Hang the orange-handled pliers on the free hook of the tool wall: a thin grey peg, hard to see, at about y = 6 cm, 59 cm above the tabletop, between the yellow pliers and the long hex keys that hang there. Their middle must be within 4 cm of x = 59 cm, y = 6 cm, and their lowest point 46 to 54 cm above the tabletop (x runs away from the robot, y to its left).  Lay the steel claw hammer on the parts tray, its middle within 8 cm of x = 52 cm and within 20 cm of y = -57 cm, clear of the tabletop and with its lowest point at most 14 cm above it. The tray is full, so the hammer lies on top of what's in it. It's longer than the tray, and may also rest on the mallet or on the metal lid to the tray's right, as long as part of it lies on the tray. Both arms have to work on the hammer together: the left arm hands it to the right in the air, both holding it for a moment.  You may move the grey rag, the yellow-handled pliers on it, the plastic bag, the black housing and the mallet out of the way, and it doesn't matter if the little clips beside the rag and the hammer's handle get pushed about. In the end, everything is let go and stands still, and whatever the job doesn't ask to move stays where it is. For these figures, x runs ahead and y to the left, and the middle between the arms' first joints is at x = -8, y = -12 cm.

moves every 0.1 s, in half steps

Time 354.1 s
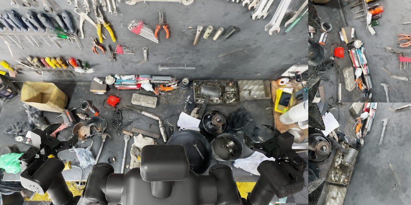C570 R620729305471557577593497537095e605742208 L401731307533558574591500459095e412742211

Le498498498
L496504502498500502500e496494496
L490506503e489488493
L490510505494500504500e485482489
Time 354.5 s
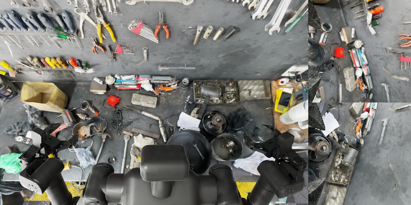C570 R620729305471557577593497537095e605742208 L401732308533559574591500459095e411742210

L484514507492500507500e479476486
L487518509493502509500e475470482
L485522509491500509500e474466480
L483522509491500509500e468458480
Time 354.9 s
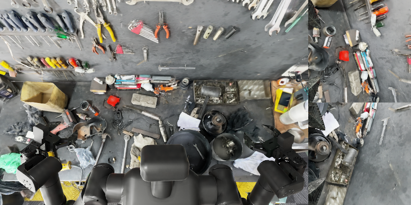C570 R620729305471557577593497537095e605742208 L399735310530564571591503459095e406736207

L483526511489500511500e466454480
L483528513489500511500e463448485
L489532515487502509500e461444487
L489534515487502509500e461440491
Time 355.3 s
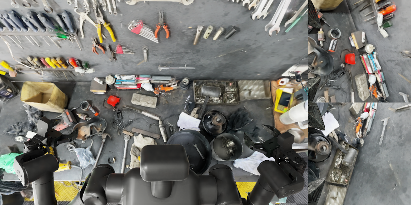C570 R620729305471557577593497537095e605742208 L396741314526571565590506458095e398724204

L493538515487502509500e462436495
L497540512487500509500e462434499
L501544512484500507500e462434507
L505546512484500507500e463434515
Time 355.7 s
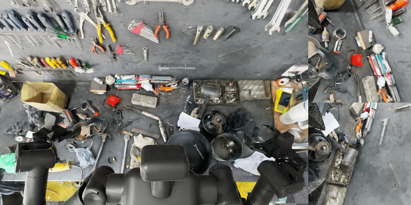C570 R620729305471557577593497537095e605742208 L396749318522578559590507457095e390712205

L509550509484498507500e465434519
L514554505484498505500e468436524
L516556501482496505500e470440532
L518560495480496503500e473444540
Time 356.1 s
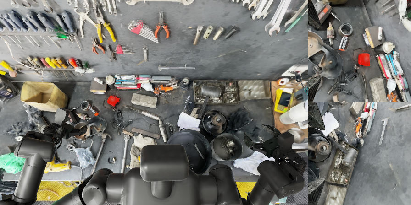C570 R620729305471557577593497537095e605742208 L399758319518584552591506459095e384701209

L521560490480496503500e475450544
L523562486480494503500e477454548
L525562480478494504500e482460551
L524562474478492506500e484468555
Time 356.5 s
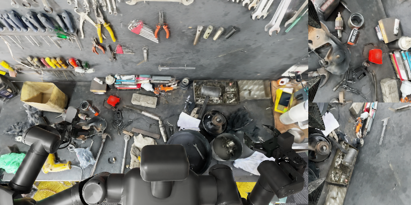C570 R620729305471557577593497537095e605742208 L405770317515590540592502462095e380691218

L526558472478492506500e486474555
L528558466476494504500e490480555
L523554462476494506500e492486555
L523552460476494506500e496492550
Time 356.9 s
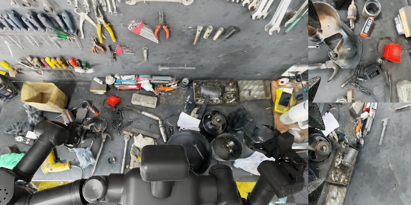C570 R620729305471557577593497537095e605742208 L411782310509597524595500468095e378687230

L523548458478494506500e498496548
L521542458480494505500e499500542
L519538456480494505500e501504540
L515532461480496505500e501506538
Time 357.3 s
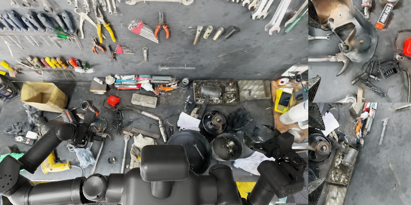C570 R620729305471557577593497537095e605742208 L415790301504599511596499472095e377687239

L513526465482496505500e502506534
L512522469486498505500e502506526
L510518475490498505500e501506520
L507512481492498503500e501504514
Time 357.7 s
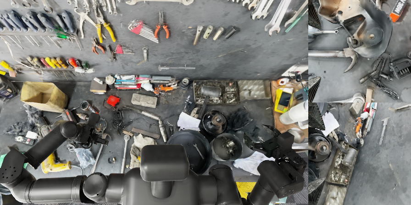C570 R620729305471557577593497537095e605742208 L417794295501600502597500474095e378688244

L503508490e501504510
L500504498e500502506
hold
hold
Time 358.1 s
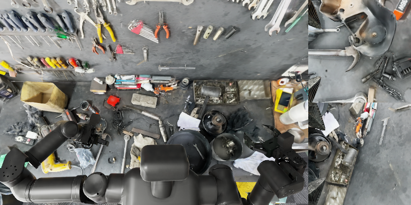C570 R620729305471557577593497537095e605742208 L418795294501600500597500474095e378689244

hold
hold
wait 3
L500510502498500500460
L502522502498502500460
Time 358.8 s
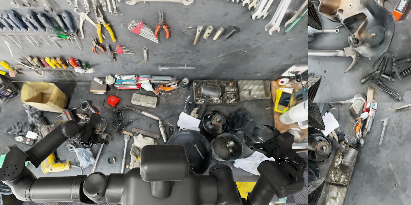C570 R620729305471557577593497537095e605742208 L418795295500600500597500474092e378689245

L504530500500502500460
L504532496498502500466
L504530496498502500482
L504526498498502500491
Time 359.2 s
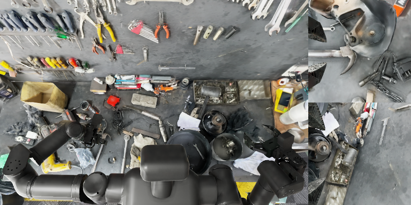C570 R620729305471557577593497537095e605742208 L418802296500600501596501473045e378691248

L504518496
L502516496
L502518496
L502520496
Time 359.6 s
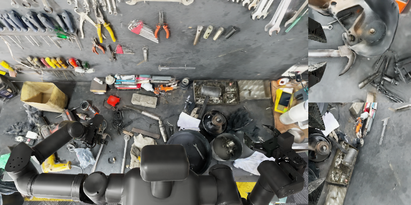C570 R620729305471557577593497537095e605742208 L418805296499600500596501472043e379692250

L502518496
L502516494
L502514494
L502514496
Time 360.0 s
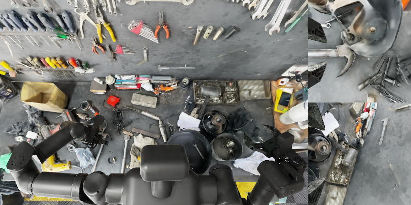C570 R620729305471557577593497537095e605742208 L418808296499600500596501472043e379692251

L502510496
L502508496
L500508496
L500510496
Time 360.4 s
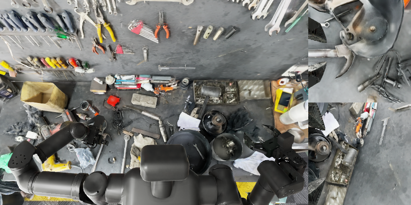C570 R620729305471557577593497537095e605742208 L418809296499600500596501472043e379693252

L502510496
L502508496
L502508496
L502508496
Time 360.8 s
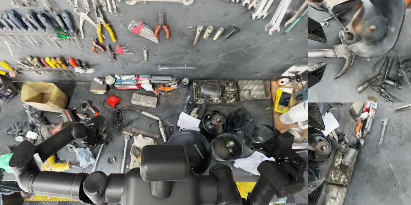C570 R620729305471557577593497537095e605742208 L418811296499600500596501472043e379693252

L502508494
L500506496
L500506496
L502506496
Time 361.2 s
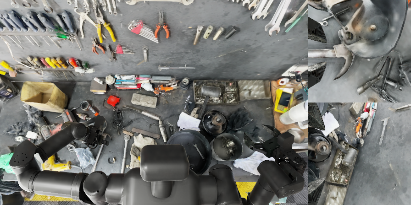C570 R620729305471557577593497537095e605742208 L418812296499600500596501472043e379694253

L502506496
L502506496
L500508496
L502508496
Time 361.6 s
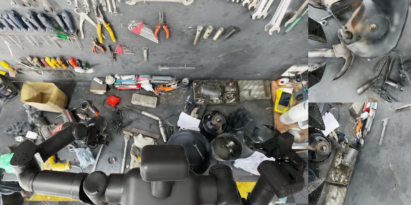C570 R620729305471557577593497537095e605742208 L418813296500600500596501472043e380694253

L502506496
L502504496
L500504496
L500502496
L500502496
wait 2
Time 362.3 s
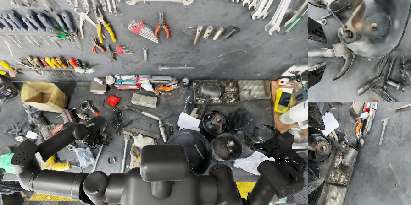C570 R620729305471557577593497537095e605742208 L419814296500600500596500472043e380694253

hold
hold
L500500498500500500460
L500500498500500500460
L500500500500500500467
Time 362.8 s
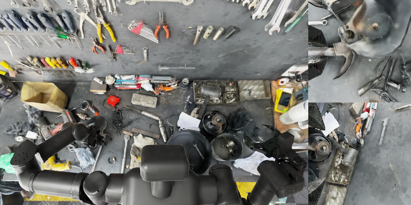C570 R620729305471557577593497537095e605742208 L418813296499600500596501472021e380694253

L502496500500500498481
L504494502502500498480
L504496502500500500480
L502496504
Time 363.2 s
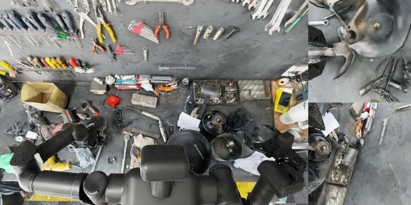C570 R620729305471557577593497537095e605742208 L418813295500600499596500473021e379694253

L504496506
L502496506
L503496508
L500496506
L500498506
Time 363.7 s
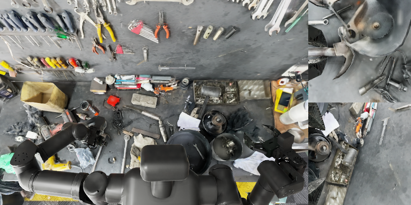C570 R620729305471557577593497537095e605742208 L418813295500600499596500472021e380694253

L500498504
hold
hold
hold
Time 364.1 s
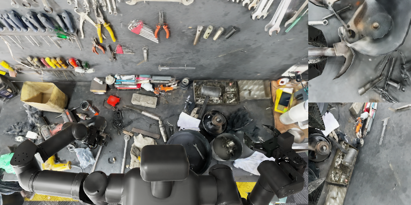C570 R620729305471557577593497537095e605742208 L418813296500600499596500472021e379694253

L505498490
L508496477
L512496469
L509478465
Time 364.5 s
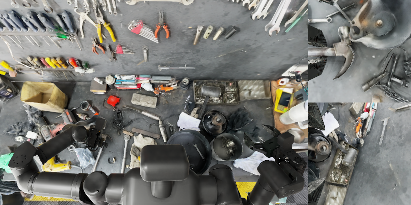C570 R620729305471557577593497537095e605742208 L419812293499600500596501472021e379693251

L510458469
L507420485
L504394502
L501384510
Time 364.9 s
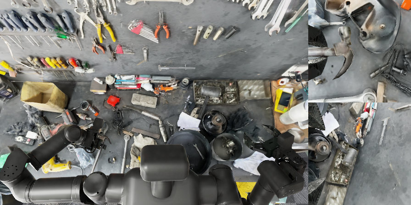C570 R620729305471557577593497537095e605742208 L421798288500600498596500473021e378689243

L499384510
L499430508
L499478510
hold
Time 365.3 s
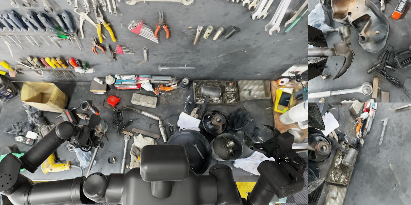C570 R620729305471557577593497537095e605742208 L421783290500600500596500472021e377686239

hold
hold
L515496517506502496490e500500506
L557480570517506489490e502504530
L618448634535510479490e505508568
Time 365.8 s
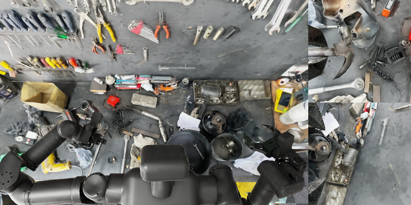C570 R620729305471557577593497537095e605742208 L428780299505600508595498470021e378687243

L686406679548514466490e513512595
L742358689557520454490e524512615
L663400612536516469490e517508573
L681368589537518461490e526508574
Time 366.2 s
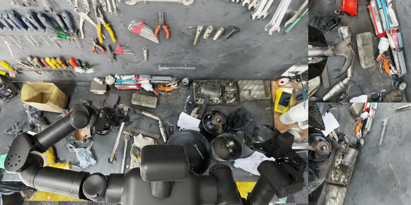C570 R620729305471557577593497537095e605742208 L466759328531588535589485457021e382689262

L747302586546524442490e541512597
L695334560535518453490e534508576
L670330518529520456490e537506569
L696278498534524443490e550508581
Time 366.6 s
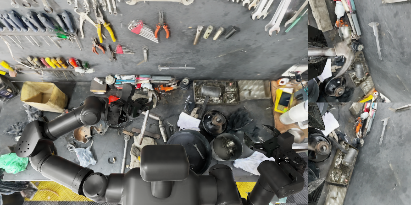C570 R620729305471557577593497537095e605742208 L507723338564561547574469440021e388691276

L650316491527520454490e538504559
L604346472519518462490e533502544
L598344467517516461490e537504543
L584352466517514463490e533502538
